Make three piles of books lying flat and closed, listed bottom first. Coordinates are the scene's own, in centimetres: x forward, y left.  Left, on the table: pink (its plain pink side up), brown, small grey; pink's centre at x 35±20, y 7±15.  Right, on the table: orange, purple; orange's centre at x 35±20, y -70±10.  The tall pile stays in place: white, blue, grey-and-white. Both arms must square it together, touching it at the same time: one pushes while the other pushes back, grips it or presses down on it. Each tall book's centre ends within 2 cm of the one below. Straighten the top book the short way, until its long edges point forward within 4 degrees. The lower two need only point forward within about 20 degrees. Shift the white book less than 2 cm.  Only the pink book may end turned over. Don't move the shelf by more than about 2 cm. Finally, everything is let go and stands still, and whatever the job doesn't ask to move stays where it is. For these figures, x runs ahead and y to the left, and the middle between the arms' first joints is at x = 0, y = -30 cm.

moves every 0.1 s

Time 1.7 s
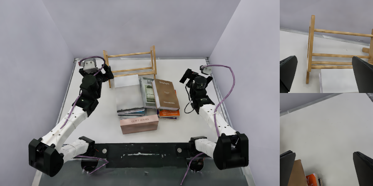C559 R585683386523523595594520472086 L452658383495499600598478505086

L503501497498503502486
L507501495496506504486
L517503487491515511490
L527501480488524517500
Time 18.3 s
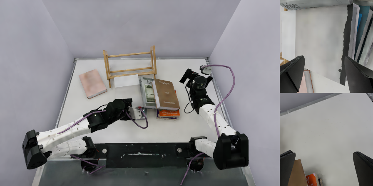C559 R585683386523523595594520472086 L494693342556555562514567427063

L573467495532515522500
L576473494532516519500
L579483494531517518500
L579501496530517517500
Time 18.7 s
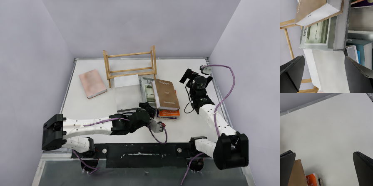C559 R585683386523523595594520472086 L520693336559552562483583447063

L578512497530517515500
L577518499529516511500
L578519499528516508500
L570514501525514505500
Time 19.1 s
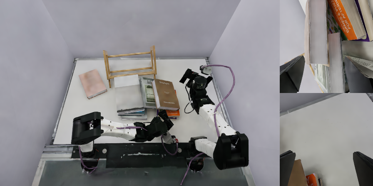C559 R585683386523523595594520472086 L540707333562550561460586469063

L562508504522512502500
L540499510516507499500
L524493514511503497500
L512489514507501496500
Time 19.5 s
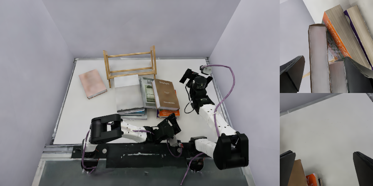C559 R585683386523523595594520472086 L554716333567544560454588488063

L508488512505500496500
L506490512504499497500
L504493510503499499500
L503494508
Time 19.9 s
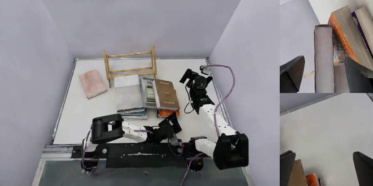C559 R585683386523523595594520472086 L555714334568540561456589490063

L502494508
L502494508
L502494508
L502494508
L502494508
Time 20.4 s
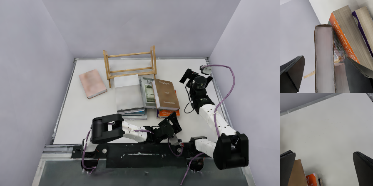C559 R585683386523523595594520472086 L555714335568540561456589490063

L502494507
L502496504
L501499502
hold
